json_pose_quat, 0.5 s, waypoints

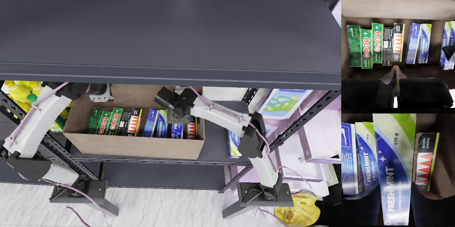R 276 -16 127, 47 0 -88, -4 -100 -2, 48. L 273 243 300, 58 -15 -80, -4 -99 16, 0. Camera -199 16 948, 53 0 -85, 1 -100 1
{"right": {"position": [0.276, -0.016, 0.127], "rotation": [0.006, -0.970, 0.020, -0.241], "gripper": 0.048}, "left": {"position": [0.273, 0.243, 0.300], "rotation": [0.084, 0.949, 0.008, 0.304], "gripper": 0.000}}

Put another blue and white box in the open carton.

{"right": {"position": [0.279, 0.000, 0.044], "rotation": [-0.006, -0.967, 0.028, -0.255], "gripper": 0.020}, "left": {"position": [0.273, 0.242, 0.301], "rotation": [0.084, 0.949, 0.006, 0.305]}}
